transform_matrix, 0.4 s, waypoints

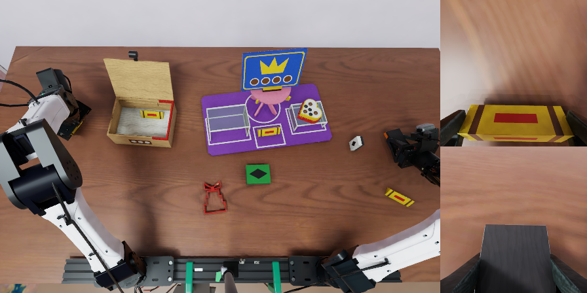R 377 -529 34, 83 23 -51, 25 -97 -2, 44. L 430 507 34, 19 43 -88, 90 -44 -2, 71. Camera 67 36 793, 35 -1 -94, 0 -100 1
right matrix: 0.494 0.249 0.833 0.377 0.109 -0.968 0.225 -0.529 0.863 -0.021 -0.505 0.034; gripper: 0.044
left matrix: 0.397 0.898 0.188 0.430 0.787 -0.439 0.434 0.507 0.472 -0.024 -0.881 0.034; gripper: 0.071

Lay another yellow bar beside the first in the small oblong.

right matrix: 0.487 0.249 0.837 0.377 0.121 -0.968 0.218 -0.529 0.865 -0.005 -0.501 0.043; gripper: 0.000
left matrix: 0.384 0.899 0.212 0.435 0.778 -0.439 0.449 0.510 0.497 -0.007 -0.868 0.051; gripper: 0.030
